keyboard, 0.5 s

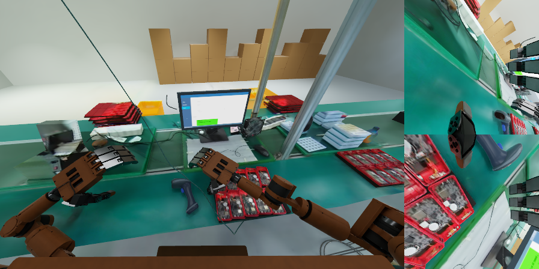R 29 611 389, 6 100 3, -1 3 -100, 114, tips -128 -31 147, -226 -162 111, -203 -194 107, -176 -221 94. L -427 556 355, 1 94 33, -1 -33 94, 121, tips -132 38 143, -217 178 106, -191 208 105, -162 233 93. Base. Camera 672, 0 61 79, 100 0 0

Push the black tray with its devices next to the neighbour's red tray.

R> d2 f14 s4
